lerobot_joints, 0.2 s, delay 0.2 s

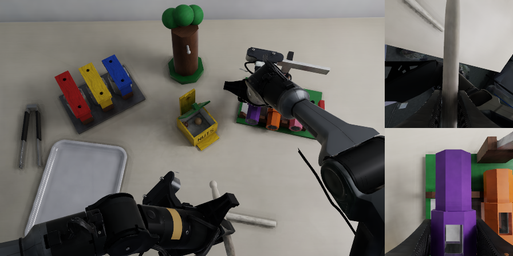R joints 27 119 -82 -21 43 52, 440 -162 77, 38 -10 -92, -25 -97 0, 38. L joints -70 76 -56 -17 36 -88, 89 -50 229, 8 -65 -76, 45 -66 60, 14. Camera -2 1 856, 41 0 -91, 0 -100 0
{"right_j1.pos": 26.5, "right_j2.pos": 118.6, "right_j3.pos": -81.5, "right_j4.pos": -21.1, "right_j5.pos": 42.5, "right_j6.pos": 52.2, "right_grip.pos": 40, "left_j1.pos": -70.1, "left_j2.pos": 75.9, "left_j3.pos": -56.1, "left_j4.pos": -17.3, "left_j5.pos": 35.8, "left_j6.pos": -88.4, "left_grip.pos": 14}

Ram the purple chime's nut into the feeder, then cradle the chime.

{"right_j1.pos": 26.5, "right_j2.pos": 118.8, "right_j3.pos": -81.6, "right_j4.pos": -21.5, "right_j5.pos": 41.8, "right_j6.pos": 52.1, "right_grip.pos": 28, "left_j1.pos": -70.1, "left_j2.pos": 75.9, "left_j3.pos": -56.1, "left_j4.pos": -17.3, "left_j5.pos": 35.8, "left_j6.pos": -88.4, "left_grip.pos": 0}
